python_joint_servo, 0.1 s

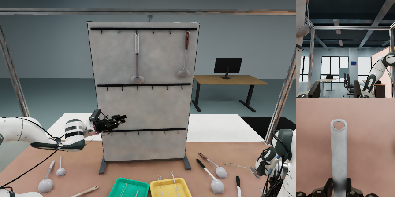R joints -13 3 -23 -150 -7 149 -46, 329 -776 75, -10 -3 -99, 29 -96 0, 24. L joints -99 -31 74 -129 -97 117 133, 476 155 560, 2 -94 33, -100 -2 0, 51. Camera -394 -2 1057, 92 1 -38, 2 -100 0
right.servo_j([-0.228, 0.056, -0.393, -2.618, -0.119, 2.594, -0.800])
right.gripper.move(0.024)
left.servo_j([-1.736, -0.543, 1.295, -2.257, -1.685, 2.035, 2.314])
left.gripper.move(0.051)

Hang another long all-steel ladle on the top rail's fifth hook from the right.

right.servo_j([-0.212, 0.012, -0.409, -2.629, -0.177, 2.549, -0.745])
right.gripper.move(0.000)
